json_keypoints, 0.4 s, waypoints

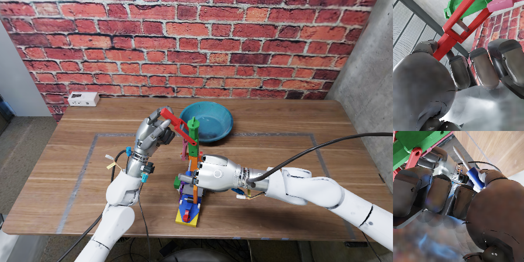R 400 41 270, 37 63 -68, -10 -70 -71, 13, tips -16 -145 244, -15 -166 244, -3 -137 150, 18 -140 143, 34 -151 127. L 515 94 404, -11 -74 66, 99 -15 -1, 18, tips -43 152 235, -42 177 235, -19 146 142, 0 150 131, 19 159 122. Camera 41 8 890, 66 1 -75, 2 -100 0
{"right": {"points": [356.5, -35.2, 351.4, 402.1, 52.3, 281.2, 398.6, 29.1, 257.9], "thumb": [-15.8, -144.7, 243.5], "index": [-14.6, -165.8, 244.2], "middle": [-3.3, -137.1, 150.1], "ring": [18.2, -140.3, 142.8], "little": [34.3, -151.4, 126.6]}, "left": {"points": [528.4, 183.6, 325.0, 534.1, 91.6, 404.0, 496.8, 97.4, 404.5], "thumb": [-42.6, 152.2, 235.0], "index": [-42.4, 177.4, 235.0], "middle": [-19.1, 145.8, 141.9], "ring": [0.0, 150.1, 131.3], "little": [18.9, 158.8, 122.1]}}

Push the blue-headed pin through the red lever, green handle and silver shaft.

{"right": {"points": [356.4, -35.1, 351.6, 401.3, 47.7, 276.6, 399.2, 33.7, 262.5], "thumb": [-15.9, -144.6, 243.6], "index": [-14.5, -165.7, 244.2], "middle": [-3.4, -137.2, 150.0]}, "left": {"points": [528.0, 179.9, 312.6, 524.8, 89.0, 391.5, 505.1, 92.1, 391.8], "thumb": [-42.6, 152.1, 235.0]}}
